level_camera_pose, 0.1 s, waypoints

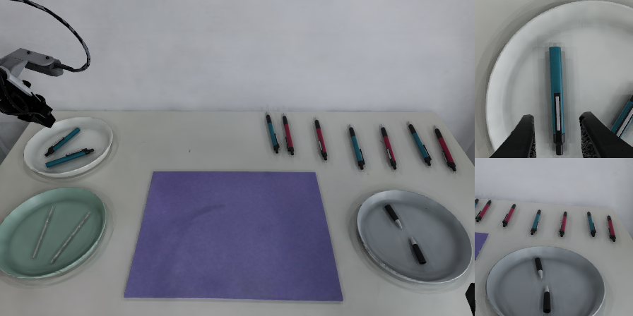R 294 354 151, -4 19 98, 100 -4 5, 94. L -395 429 545, 17 91 38, 91 1 -42, 28. Camera 512, 0 70 71, 100 1 0
R574589288496519598600496505094 L401607386517591538591501458028

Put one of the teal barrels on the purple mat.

L404621392517591537591501458027
